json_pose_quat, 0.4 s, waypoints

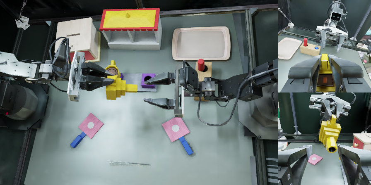R -6 -79 211, -1 100 1, 100 1 -1, 45. L 19 23 257, 4 -97 -24, -97 -9 20, 12. Camera -241 -192 854, 33 20 -92, 7 -98 -18
{"right": {"position": [-0.006, -0.079, 0.211], "rotation": [0.507, -0.498, -0.497, -0.498], "gripper": 0.045}, "left": {"position": [0.019, 0.023, 0.257], "rotation": [0.470, 0.623, -0.482, 0.397], "gripper": 0.012}}

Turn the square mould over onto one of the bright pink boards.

{"right": {"gripper": 0.046}, "left": {"position": [-0.006, 0.035, 0.260], "rotation": [0.503, 0.495, -0.500, 0.502], "gripper": 0.000}}
